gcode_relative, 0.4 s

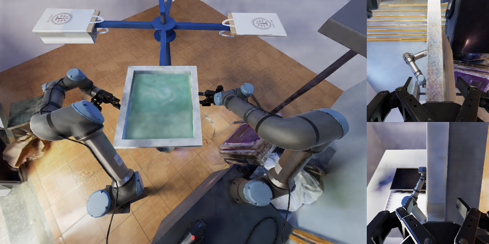R 568 -132 906, 11 99 3, 0 3 -100, 88. L 530 340 905, -51 -86 3, -2 -2 -100, 87. Camera 70 2 1654, 40 -4 -91, -5 -100 2

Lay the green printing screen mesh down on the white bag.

T1 G91 G1 X-1.1 Y-15.6 Z0.3 A0.0 B0.0 C-2.0 S87.6
T2 G91 G1 X8.8 Y13.9 Z0.1
